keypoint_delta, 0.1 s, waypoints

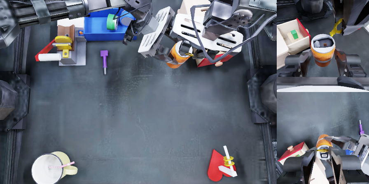R 127 515 192, -14 99 0, -96 -14 26, 24. L 114 590 221, 65 64 -40, -41 -15 -90, 53. Camera 744, 0 98 18, 100 0 0

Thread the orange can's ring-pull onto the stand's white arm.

R501493500473496508518502496 L499501498517506537484493463
